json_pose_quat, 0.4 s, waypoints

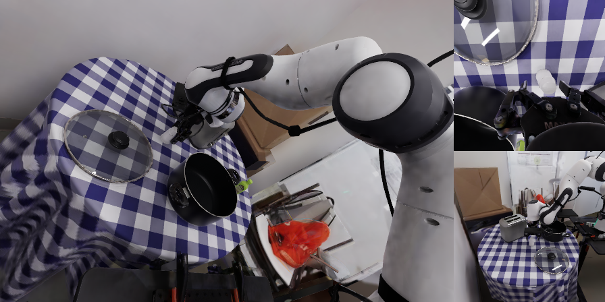R 645 101 45, 0 -1 -100, 100 -8 0, 82. Camera 69 424 512, 64 -62 -45, -14 -67 73
{"arm": {"position": [0.645, 0.101, 0.045], "rotation": [0.005, 0.735, 0.678, -0.005], "gripper": 0.082}}

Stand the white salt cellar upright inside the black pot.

{"arm": {"position": [0.653, 0.103, 0.039], "rotation": [0.000, 0.735, 0.678, 0.001], "gripper": 0.071}}
